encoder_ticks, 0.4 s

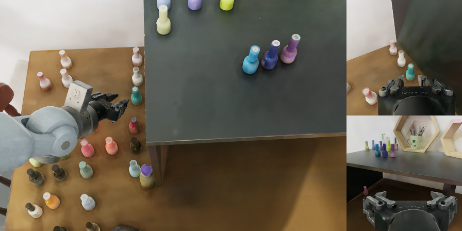R joints -105 67 100 115 30 -26 -72, 297 -469 299, 89 36 -28, 38 -93 1, 102. L joints -30 -48 105 -98 -108 0 -19, 609 96 103, 64 -37 -68, -50 -86 0, 32. Camera 92 -15 986, 46 -2 -89, -5 -100 0
849,2809,3182,3356,2389,1752,1223,102,1709,1497,3245,936,816,2049,1827,32

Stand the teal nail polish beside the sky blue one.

849,2809,3182,3356,2389,1752,1223,102,1739,1459,3233,991,807,2043,1843,33
